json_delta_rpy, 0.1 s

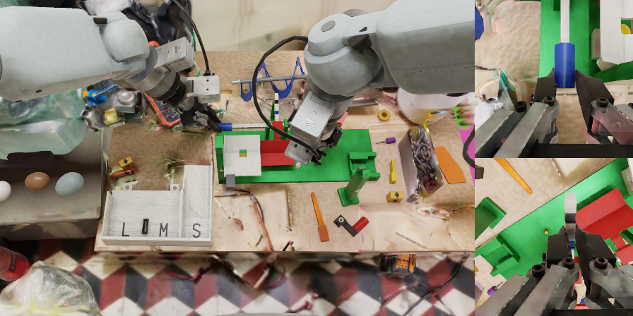R 461 -76 132, 2 3 -100, 49 87 3, 8. L 552 94 82, 2 -49 -87, -100 -3 0, 18. Camera 103 46 844, 44 1 -90, 1 -100 -1

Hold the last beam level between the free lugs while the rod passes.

{"right": {"position": {"x": 3.9, "y": -1.9, "z": -1.1}, "rotation": {"roll": 0.2, "pitch": 0.0, "yaw": -4.3}, "grip": 0.00}, "left": {"grip": 0.16}}
